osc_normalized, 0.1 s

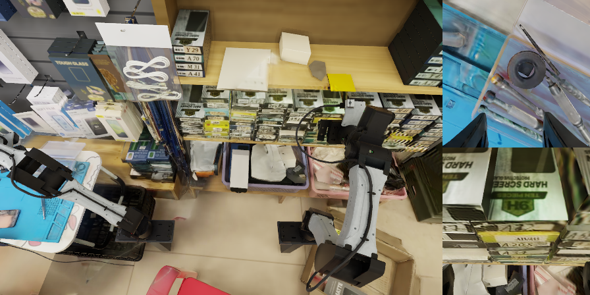R 276 -350 256, 82 -2 -57, -2 -100 1, 98. L 214 762 83, 26 13 -96, 42 -91 0, 43. Camera -187 3 874, 52 2 -86, 1 -100 -1

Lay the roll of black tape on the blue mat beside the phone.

[0.000, 0.000, 0.000, 0.000, 0.000, 0.000, -1.00, 0.010, 0.004, -0.021, 0.001, -0.004, 0.001, 0.13]
